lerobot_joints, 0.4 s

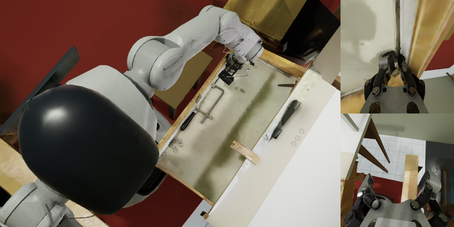R joints -89 -74 91 -126 -74 0 62, 461 -247 302, 82 12 -57, 16 -99 2, 120. L joints 63 -24 -6 -46 107 -28 28, 115 636 -7, -15 -3 -99, -99 1 15, 6. Camera 220 23 1371, -13 17 -98, 79 61 0
{"right_j1.pos": -88.7, "right_j2.pos": -73.9, "right_j3.pos": 91.1, "right_j4.pos": -126.2, "right_j5.pos": -74.4, "right_j6.pos": -0.1, "right_j7.pos": 62.5, "right_grip.pos": 100, "left_j1.pos": 62.8, "left_j2.pos": -23.7, "left_j3.pos": -6.1, "left_j4.pos": -45.7, "left_j5.pos": 106.6, "left_j6.pos": -28.4, "left_j7.pos": 27.9, "left_grip.pos": 5}

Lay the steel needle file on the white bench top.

{"right_j1.pos": -88.7, "right_j2.pos": -73.9, "right_j3.pos": 91.1, "right_j4.pos": -126.2, "right_j5.pos": -74.4, "right_j6.pos": -0.1, "right_j7.pos": 62.5, "right_grip.pos": 100, "left_j1.pos": 60.8, "left_j2.pos": -25.4, "left_j3.pos": -5.1, "left_j4.pos": -43.7, "left_j5.pos": 109.3, "left_j6.pos": -31.8, "left_j7.pos": 29.6, "left_grip.pos": 4}
